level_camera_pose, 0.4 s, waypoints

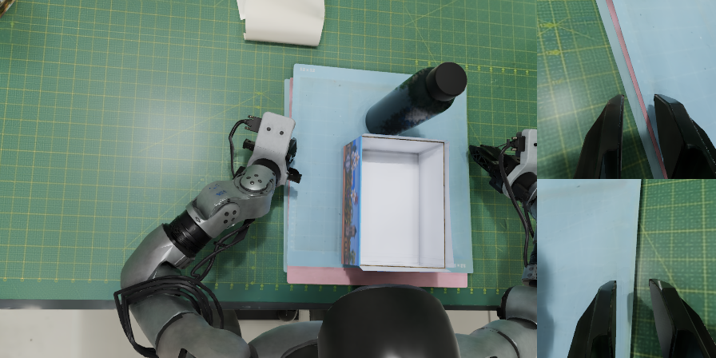R 519 827 172, -26 70 67, 96 29 6, 21. L 163 829 178, 43 65 62, 90 -27 -33, 20. Camera 858, 16 98 13, 99 -16 0
R630707293474570567596529506021 L541707294543565562590473467020

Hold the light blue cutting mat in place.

R629708293474570567596529506021 L542708295543565562590473467020
